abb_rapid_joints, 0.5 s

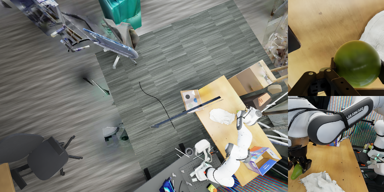R joints 48 46 -20 -76 18 123 -45, 625 424 81, 5 3 -100, -94 33 -3, 61. Camera -487 756 2015, 8 18 -98, 91 -41 0
MoveAbsJ [48.2,45.9,-19.7,-75.8,17.6,123.0,-44.9], vmax, fine, tool0;
g_MoveTo 60.7;

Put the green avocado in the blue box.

MoveAbsJ [48.5,28.5,-23.4,-87.9,13.6,117.2,-54.0], vmax, fine, tool0;
g_MoveTo 20.6;
